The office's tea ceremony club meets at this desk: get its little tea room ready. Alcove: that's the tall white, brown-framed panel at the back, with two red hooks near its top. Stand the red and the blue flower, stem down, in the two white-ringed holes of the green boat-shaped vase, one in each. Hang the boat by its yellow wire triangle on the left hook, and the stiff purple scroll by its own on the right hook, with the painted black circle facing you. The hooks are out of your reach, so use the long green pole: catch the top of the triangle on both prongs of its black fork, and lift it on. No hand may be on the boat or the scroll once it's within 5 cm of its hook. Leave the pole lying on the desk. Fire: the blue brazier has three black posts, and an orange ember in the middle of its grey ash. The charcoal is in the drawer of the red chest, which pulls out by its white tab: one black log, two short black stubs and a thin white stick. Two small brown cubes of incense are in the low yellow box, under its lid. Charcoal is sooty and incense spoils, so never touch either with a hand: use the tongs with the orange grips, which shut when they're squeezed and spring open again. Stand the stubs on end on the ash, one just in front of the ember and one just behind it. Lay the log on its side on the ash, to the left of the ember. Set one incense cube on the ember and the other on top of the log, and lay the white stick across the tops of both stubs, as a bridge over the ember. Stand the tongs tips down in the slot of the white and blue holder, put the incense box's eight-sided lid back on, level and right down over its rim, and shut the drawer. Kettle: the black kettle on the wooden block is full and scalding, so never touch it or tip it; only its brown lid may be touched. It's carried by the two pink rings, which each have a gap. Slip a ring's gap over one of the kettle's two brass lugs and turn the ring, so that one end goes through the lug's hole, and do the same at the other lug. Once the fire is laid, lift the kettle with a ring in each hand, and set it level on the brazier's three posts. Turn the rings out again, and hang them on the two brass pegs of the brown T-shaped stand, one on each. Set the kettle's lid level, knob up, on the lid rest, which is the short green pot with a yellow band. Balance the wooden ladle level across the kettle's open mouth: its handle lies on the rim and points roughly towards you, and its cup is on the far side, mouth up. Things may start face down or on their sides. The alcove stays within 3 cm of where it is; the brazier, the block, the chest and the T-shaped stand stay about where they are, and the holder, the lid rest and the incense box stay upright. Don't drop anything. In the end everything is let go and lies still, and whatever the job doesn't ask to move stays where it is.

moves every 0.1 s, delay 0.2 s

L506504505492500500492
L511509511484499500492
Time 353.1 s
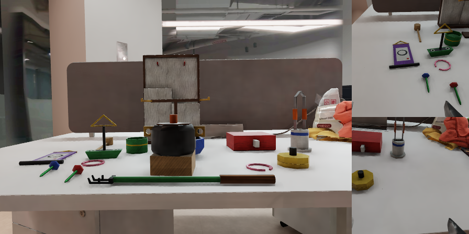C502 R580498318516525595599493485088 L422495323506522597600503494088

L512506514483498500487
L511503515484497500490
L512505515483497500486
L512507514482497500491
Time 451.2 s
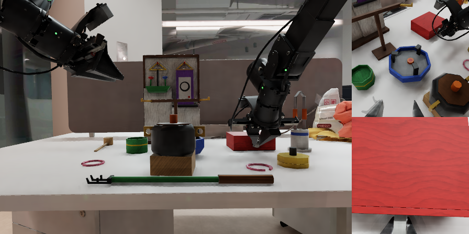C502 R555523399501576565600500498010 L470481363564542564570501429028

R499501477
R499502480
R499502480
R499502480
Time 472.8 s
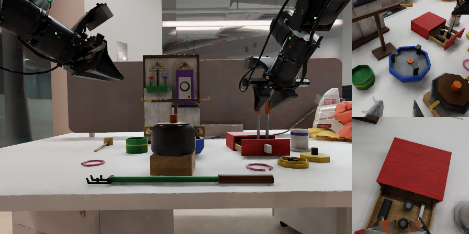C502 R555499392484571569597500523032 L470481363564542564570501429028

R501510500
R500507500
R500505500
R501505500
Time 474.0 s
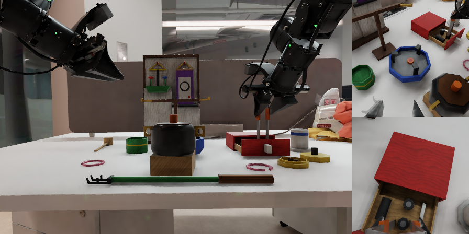C502 R556503392484571569597500523031 L470481363564542564570501429028

hold
hold
R500500500500500500490
hold
hold
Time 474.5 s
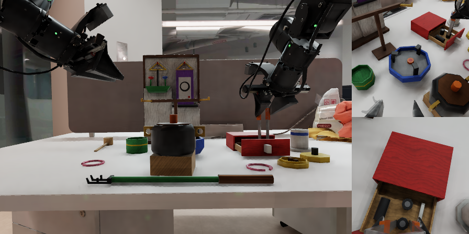C502 R556503392485571569598500522030 L470481363564542564570501429028

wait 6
R492486500
R484471501500499500490
R470462502501497500490
R463461502501496501490
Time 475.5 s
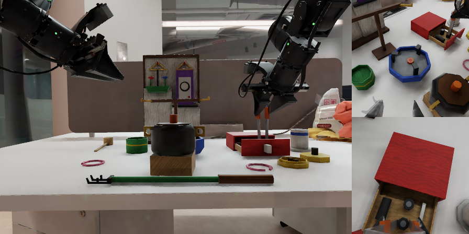C502 R554501392485572568597499523030 L470481363564542564570501429028

R462471500499496500490
R465481500499497500490
R471490500498498500490
R470492501498498500490
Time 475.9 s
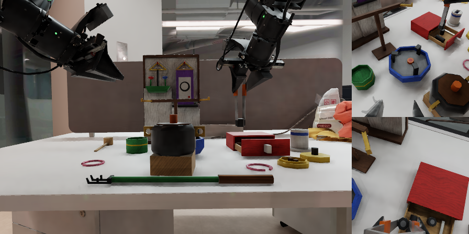C502 R540486394480570569596499529030 L470481363564542564570501429028

R467491502499498500490
R467493501499497500490
R466498501499497500490
R466501503499497500490
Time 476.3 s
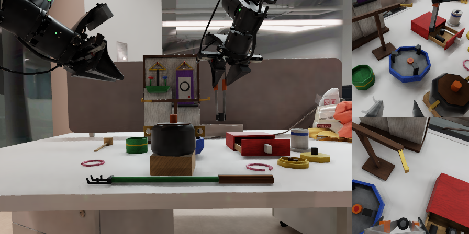C502 R527483395477570567594500533030 L470481363564542564570501429028

R467503503
R469507502499498500490
R474509502500498500490
R478510502
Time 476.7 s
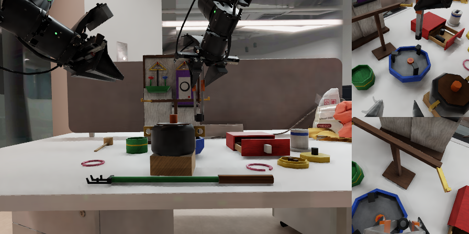C502 R513484396474571565593500538030 L470481363564542564570501429028

R482507502501499500490
R488502503
R494503503
R497505503
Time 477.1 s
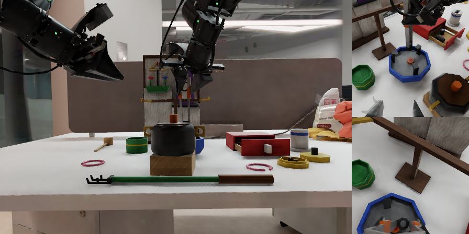C502 R505488397472572564591500540030 L470481363564542564570501429028

R497507502
R497507501
R497506502
R498506502
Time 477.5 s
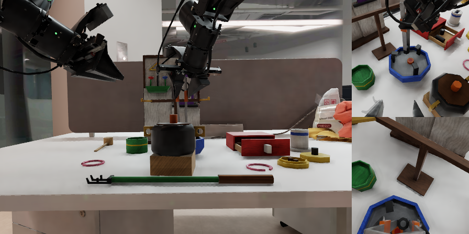C502 R503491397472571564591500540030 L470481363564542564570501429028

R498507501500500500490
R498505501
R498502501
R498499501
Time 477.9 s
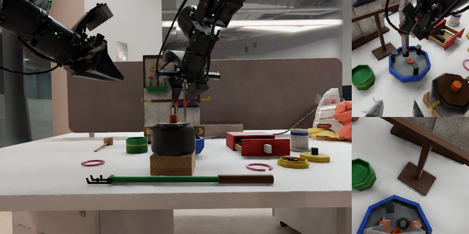C502 R503493397472571564591499540030 L470481363564542564570501429028

R499498501
R499498501
R499498501
R499498501
R499498501
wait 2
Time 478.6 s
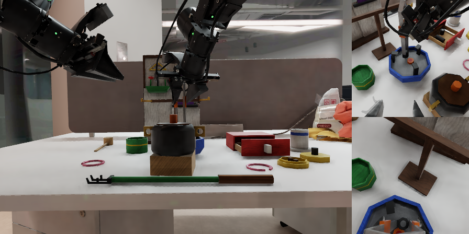C502 R502494397472571564591499541030 L470481363564542564570501429028

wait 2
R500502500
R501504500
R501506500
R501507499
R500507499
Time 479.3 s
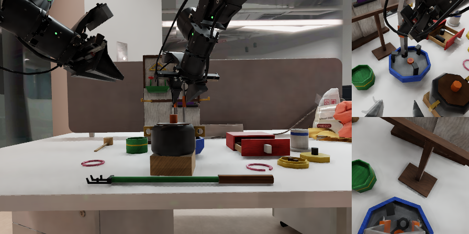C502 R502494398472571565591500540030 L470481363564542564570501429028

R500508500
R500505500
R501502500
R501502499
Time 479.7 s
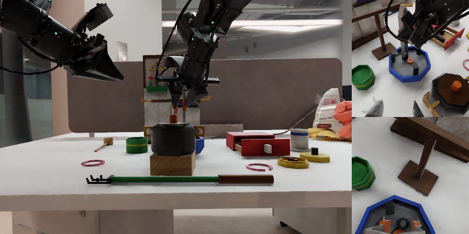C502 R502496398472571564591500540030 L470481363564542564570501429028

R501502499
hold
hold
R501501499500500500514
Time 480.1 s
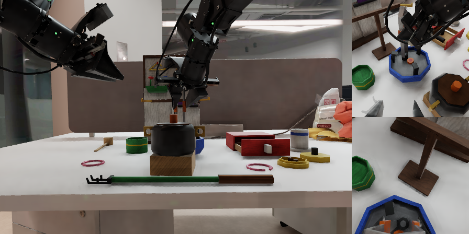C502 R502497398472571564591500540030 L470481363564542564570501429028

R501500499500500500506
R500499500
R500497500
R500497500
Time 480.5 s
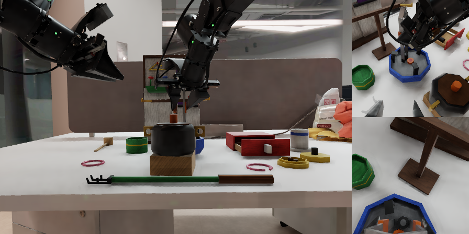C502 R502498397472571564591500541037 L470481363564542564570501429028

R500498500
hold
R500498500501500500493
R500499500500500500493
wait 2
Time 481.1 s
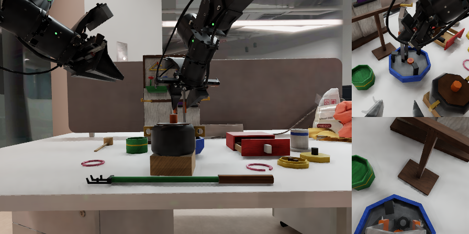C502 R502497397472571565591500540032 L470481363564542564570501429028

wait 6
R500493500
R501485500
R501475500
R503470499
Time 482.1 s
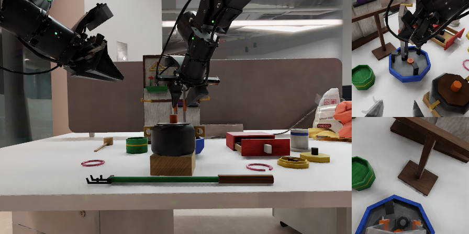C502 R502495398472571565591500540032 L470481363564542564570501429028

R517477499500503499500
R531490499499507499500
R539493501498510499500
R541492503500511500500
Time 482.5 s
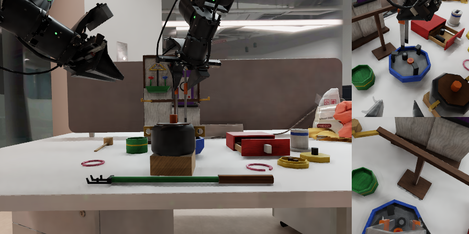C502 R505485398473570566592500539032 L470481363564542564570501429028

R540496502500510501500
R538500502501510501500
R525499502501507501500
R525500503502507500500
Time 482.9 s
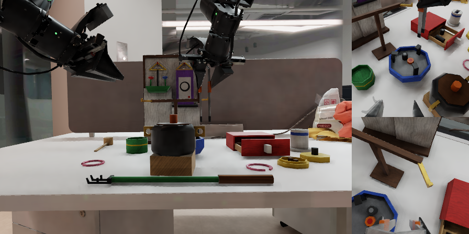C502 R521484398482572567597500526032 L470481363564542564570501429028

R530503502501508501500
R537505503501510501500
R529502504502508500500
R526503503502507500500
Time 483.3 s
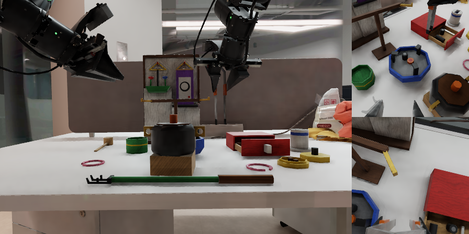C502 R532486398488572568599500517032 L470481363564542564570501429028

R526507502501507501500
R530509503501508501500
R527507503501507500500
R519504502502505500500
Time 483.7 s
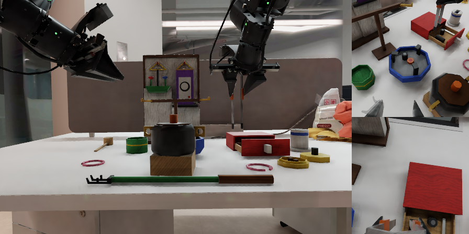C502 R543490399495572569600500507032 L470481363564542564570501429028

R513504502502504501500
R512504502502504501500
R511503502501503500500
R509502501501503500500
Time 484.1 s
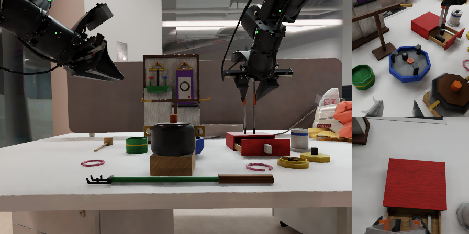C502 R550493399499572569600500500032 L470481363564542564570501429028

R508501501
R508503501501502500500
R507502501
R507502501501502500500
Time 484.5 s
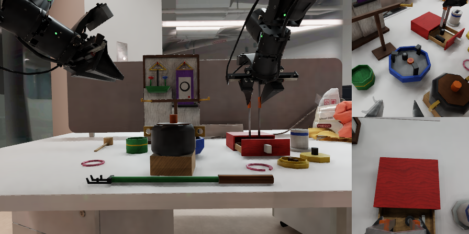C502 R553495399501572569600500497032 L470481363564542564570501429028

R505500501
R502499501
R501499500
hold
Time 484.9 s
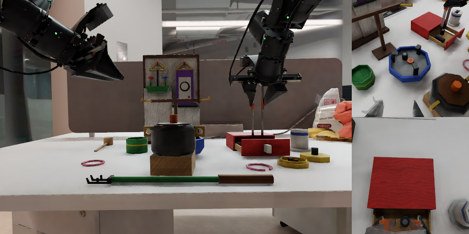C502 R555496399502572570600500496032 L470481363564542564570501429028

hold
hold
hold
hold
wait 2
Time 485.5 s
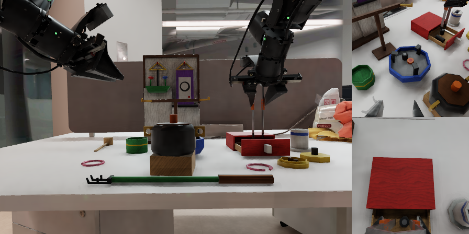C502 R556496399503572570600500496032 L470481363564542564570501429028

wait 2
R501501500
hold
R500502500
R501502500
R501504499500500499500
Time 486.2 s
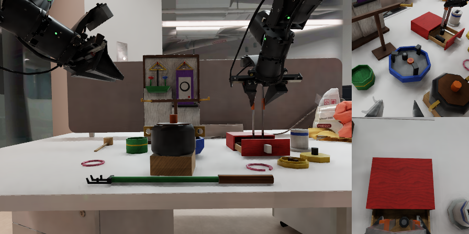C502 R556496399503571570600500495032 L470481363564542564570501429028

R501504499
R500505500
R500505501
R500508501
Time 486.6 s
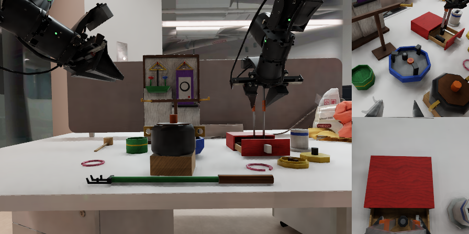C502 R556497399504571570600500495032 L470481363564542564570501429028

R500510500
R500510500
R500510501
R500511501
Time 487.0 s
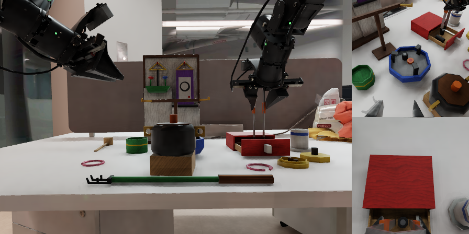C502 R556499399503571571600500495032 L470481363564542564570501429028

R500514500
R501511500
R500507500
R500505500
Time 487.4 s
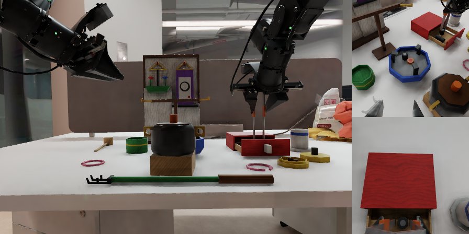C502 R556501399503571571600500495032 L470481363564542564570501429028

R500506500
R500505500
R500505500
R500504500
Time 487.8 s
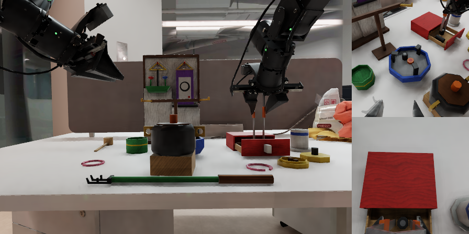C502 R556501399503571571600500495032 L470481363564542564570501429028

R500503500
hold
hold
hold
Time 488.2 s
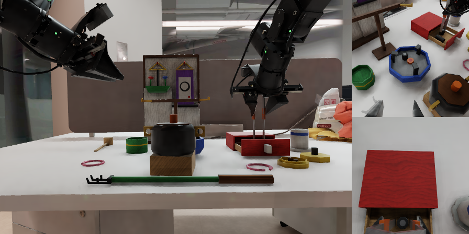C502 R556502399504571570600500495032 L470481363564542564570501429028

R500500500500500500495
R500500500500500500505
hold
hold
hold
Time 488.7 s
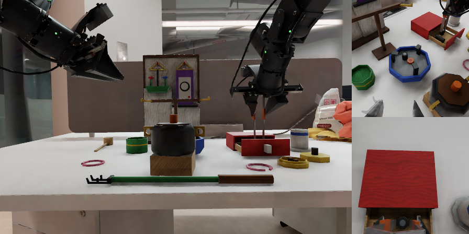C502 R556502399504571570600500495031 L470481363564542564570501429028

R500500500500500500490
hold
R500500500500500500487
R500500500500500500487
R500500500500500500488
hold
